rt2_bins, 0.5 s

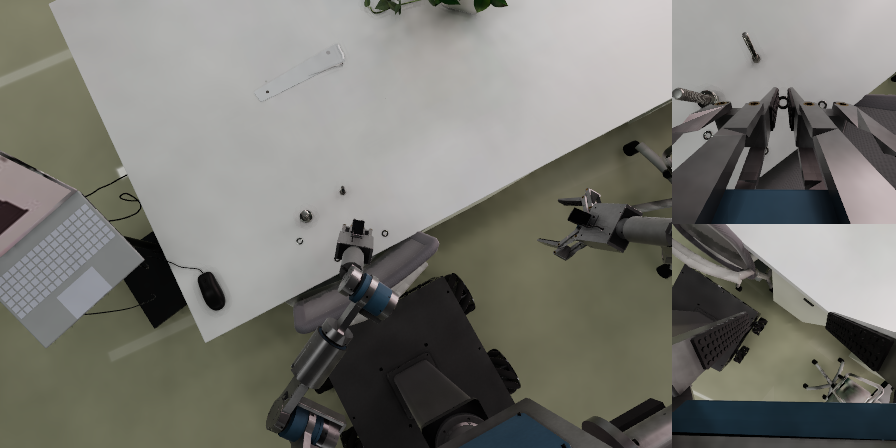R 347 -414 231, 25 3 -97, 57 -81 12, 93. L 565 -33 77, 35 -27 -90, -61 -79 1, 12. Camera 440 86 1205, 13 -6 -99, -46 -89 -1

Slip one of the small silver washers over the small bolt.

0 128 128 128 128 128 128 0 204 130 164 112 106 143 239
